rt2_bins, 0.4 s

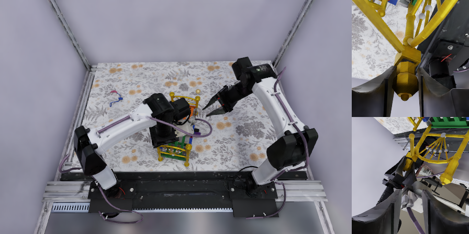R 245 -102 275, -2 66 -75, -68 -56 -48, 26. L 148 103 194, 0 2 -100, -97 -23 -1, 26. Camera -180 10 949, 51 2 -86, 0 -100 -2

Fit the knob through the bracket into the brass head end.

0 128 128 128 128 128 128 177 129 128 128 129 128 128 142
